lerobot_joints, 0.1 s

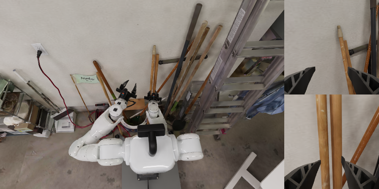R joints -90 -99 73 -89 2 20 -26, 549 -80 800, 93 -10 -35, -12 -99 -6, 39. L joints 81 -38 -65 -136 -52 24 25, 470 94 1076, 90 -42 -7, -43 -90 -9, 56. Camera -143 42 2003, 49 -2 -87, -6 -100 -1
{"right_j1.pos": -90.3, "right_j2.pos": -99.0, "right_j3.pos": 73.4, "right_j4.pos": -89.0, "right_j5.pos": 2.3, "right_j6.pos": 19.7, "right_j7.pos": -26.3, "right_grip.pos": 49, "left_j1.pos": 81.3, "left_j2.pos": -37.9, "left_j3.pos": -65.3, "left_j4.pos": -136.0, "left_j5.pos": -52.0, "left_j6.pos": 23.5, "left_j7.pos": 24.7, "left_grip.pos": 71}

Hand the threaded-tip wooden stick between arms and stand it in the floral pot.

{"right_j1.pos": -89.3, "right_j2.pos": -98.9, "right_j3.pos": 71.5, "right_j4.pos": -86.9, "right_j5.pos": 3.3, "right_j6.pos": 19.2, "right_j7.pos": -30.5, "right_grip.pos": 48, "left_j1.pos": 80.4, "left_j2.pos": -38.4, "left_j3.pos": -66.1, "left_j4.pos": -136.6, "left_j5.pos": -53.4, "left_j6.pos": 24.6, "left_j7.pos": 24.4, "left_grip.pos": 71}
